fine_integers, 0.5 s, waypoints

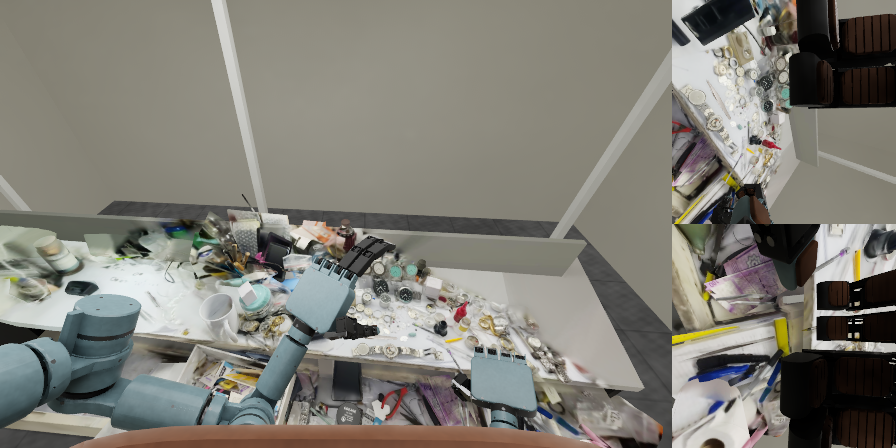R 337 -337 49, 0 -19 -98, -72 68 -13, 17, tips -72 -79 102, -71 -103 106, -49 -116 106, -14 -81 61, 5 -92 52. L 396 -64 284, 25 -56 -79, 90 -18 41, 146, tips -81 47 121, -117 209 88, -92 222 83, -12 83 62, 8 92 53. Base. Camera 57 0 750, 78 1 -63, 1 -100 -1
33651,-33712,4946,11907,-28115,2695,1702,-7203,-7915,10223,-7070,-10328,10650,-4918,-11620,10641,-1407,-8132,6125,542,-9168,5235,39614,-6368,28446,20100,14672,-1786,14619,-8057,4664,12071,-11732,20909,8792,-9210,22193,8269,-1211,8273,6167,835,9172,5294,0,0,0

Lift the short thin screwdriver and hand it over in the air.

34829,-34195,3426,10448,-29626,4859,1855,-7190,-7970,10159,-7055,-10291,10626,-4905,-11588,10623,-1408,-8143,6151,543,-9182,5273,39590,-6376,28435,20075,14673,-1799,14671,-8076,4694,12068,-11750,20940,8760,-9194,22166,8300,-1209,8246,6107,835,9164,5273,-10,11,-1
